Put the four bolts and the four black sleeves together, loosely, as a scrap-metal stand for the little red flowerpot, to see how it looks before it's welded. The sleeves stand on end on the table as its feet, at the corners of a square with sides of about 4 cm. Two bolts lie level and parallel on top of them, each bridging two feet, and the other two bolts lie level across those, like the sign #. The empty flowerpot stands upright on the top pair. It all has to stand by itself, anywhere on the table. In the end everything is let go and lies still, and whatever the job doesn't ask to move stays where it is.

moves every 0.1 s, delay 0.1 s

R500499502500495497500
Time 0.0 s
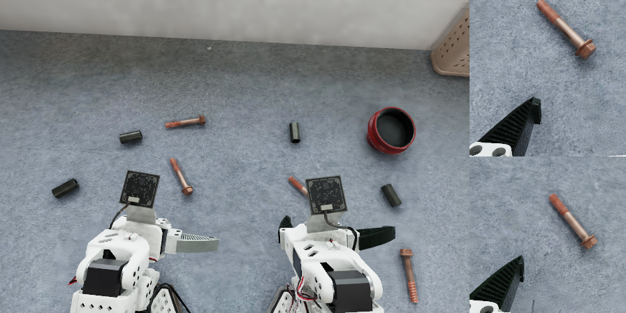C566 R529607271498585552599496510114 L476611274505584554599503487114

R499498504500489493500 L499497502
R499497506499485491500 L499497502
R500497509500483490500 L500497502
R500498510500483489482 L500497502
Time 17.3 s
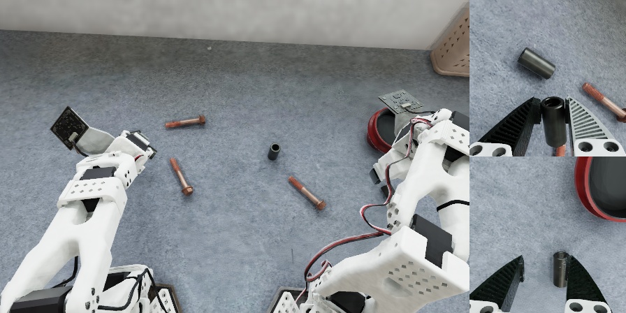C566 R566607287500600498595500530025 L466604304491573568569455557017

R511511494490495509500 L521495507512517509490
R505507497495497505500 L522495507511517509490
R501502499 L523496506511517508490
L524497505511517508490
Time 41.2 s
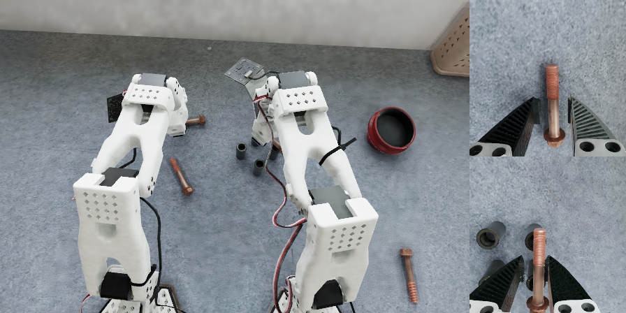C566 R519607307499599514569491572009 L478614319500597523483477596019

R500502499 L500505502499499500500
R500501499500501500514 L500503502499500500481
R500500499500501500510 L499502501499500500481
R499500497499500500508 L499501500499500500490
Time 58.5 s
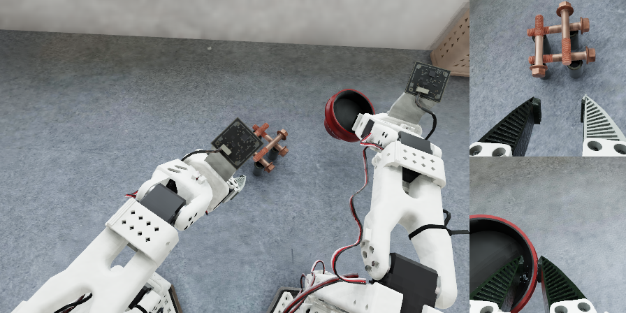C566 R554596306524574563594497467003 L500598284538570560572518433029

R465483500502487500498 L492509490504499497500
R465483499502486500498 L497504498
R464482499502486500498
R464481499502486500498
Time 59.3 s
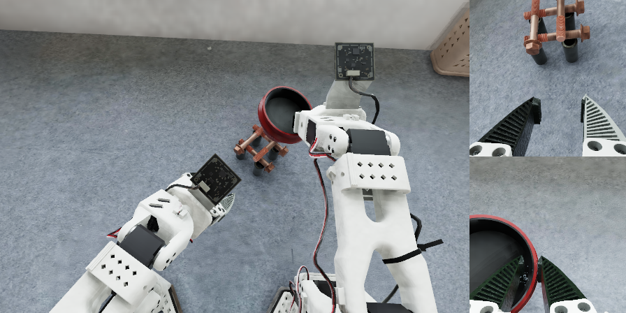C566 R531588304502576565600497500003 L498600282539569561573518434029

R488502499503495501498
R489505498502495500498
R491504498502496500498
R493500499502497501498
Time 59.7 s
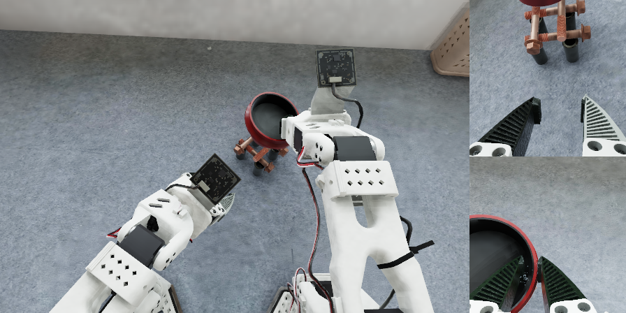C566 R527590303498575566600497505003 L498600282539569562573518434029

R495500500
R496501500
R496504499
R496503500
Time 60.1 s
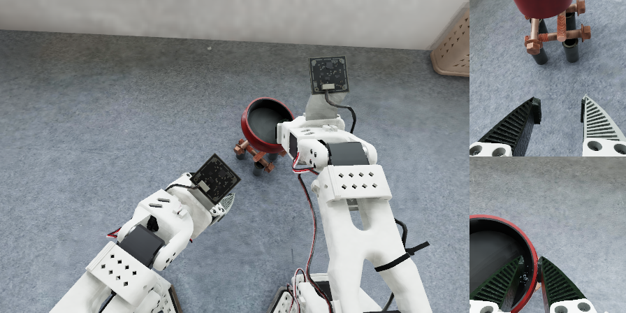C566 R527593303498575566600497506003 L498600282539569562573518434029

R496501500
R497498501
R497497501
R497496501
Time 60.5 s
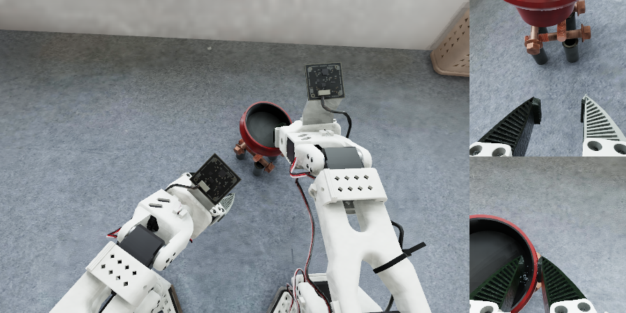C566 R526594303497575566600497507003 L498600282539569562573518434029

R497496501
R497496501
R498497501
R499497500
R499497500
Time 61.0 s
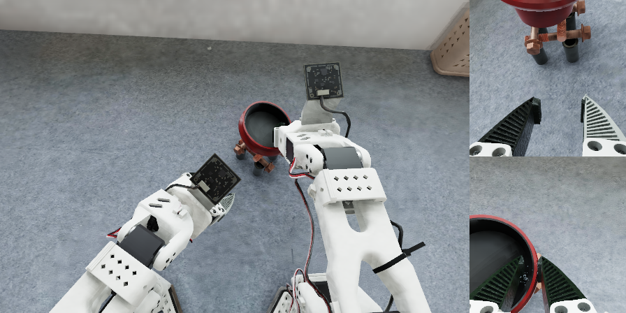C566 R526593303497574567600497508003 L498600282539569562573518434029

hold
hold
hold
R499500503504497497498
R499499506508494494498
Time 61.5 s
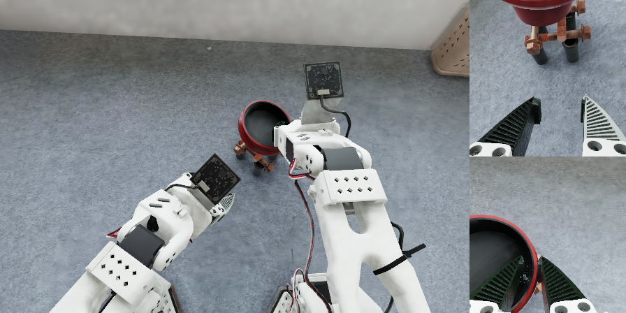C566 R526593304496572569600497508003 L498600282539569562573518434029

R499505504505494495498
R500510502502497496498
R500511500500498497498
R500510500
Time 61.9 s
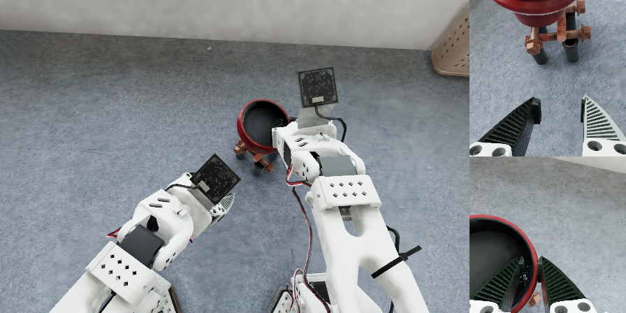C566 R526594305496567574599492513003 L498600282539569562573518434029

R500507500
R500505500
R500505499499499498514
R500503500499499498512
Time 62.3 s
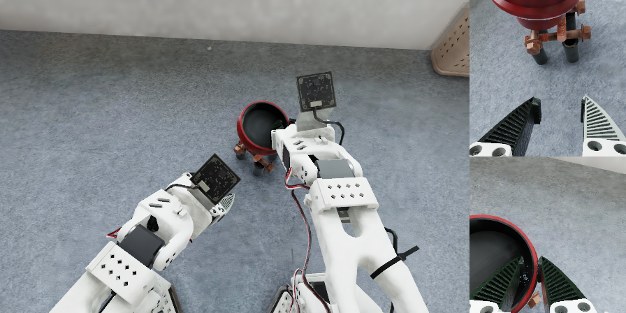C566 R526595305496566575599492513004 L498600282539569562573518434029

R500503500499499499509
R500503499
R500503499
R500503499
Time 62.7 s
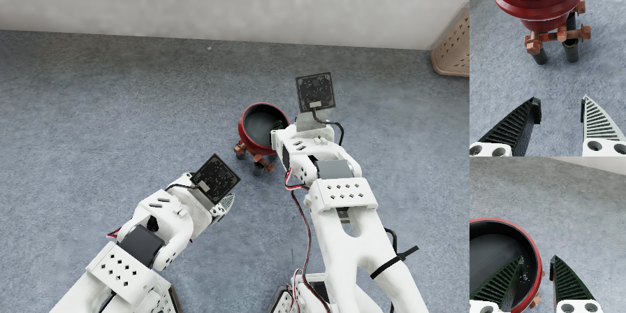C566 R525595305496566575599491513013 L498600282539569562573518434029

R500502500
R498501500500499499500
R496498500501498500500
R498493497
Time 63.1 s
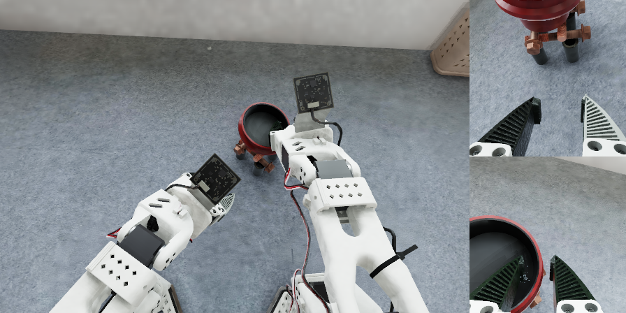C566 R525595305495567574598491515013 L498600282539569562573518434029

R500488494
R505482490500502500500
R510479487500504500500
R519481483502508500500
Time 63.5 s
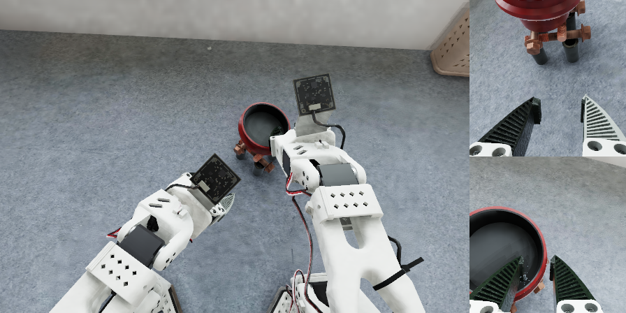C566 R526590300496569572599491514013 L498600282539569562573518434029

R525486481502512500500
R518492487501509500500
R514496488500508500517
R516496487500509500517
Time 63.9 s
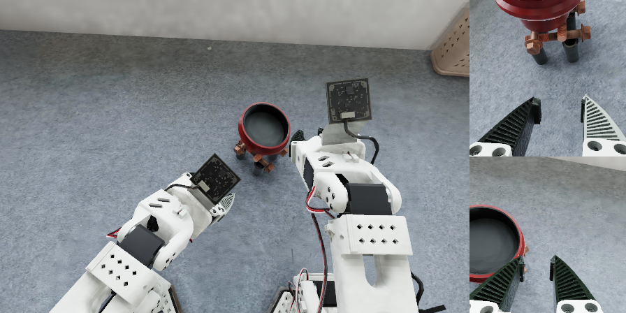C566 R532587295504568573599491504018 L498600282539569562573518434029

R516495487501509500512
R513496489500507500500
R510498491500506500500
R508499492501505500500
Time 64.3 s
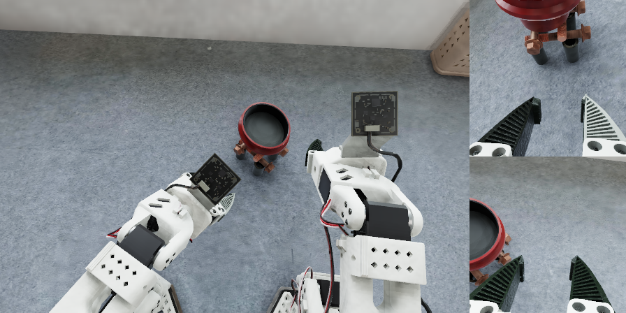C566 R537586291511568572599491494029 L498600282539569562573518434029

R507500492500505500500
R507500493500505500500
R507500494500505500500
R507500493500504500500
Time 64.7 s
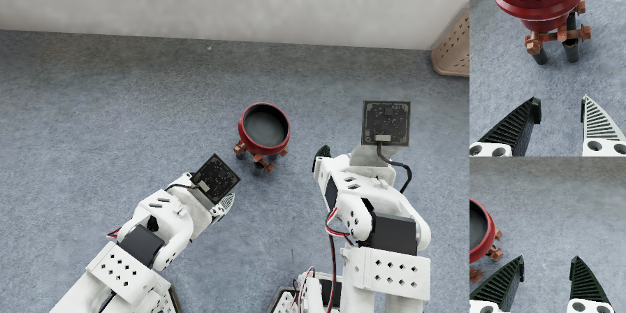C566 R539586289515568571599491489029 L498600282539569562573518434029

R506500494501504500500
R503500497
R502499498
R502498499
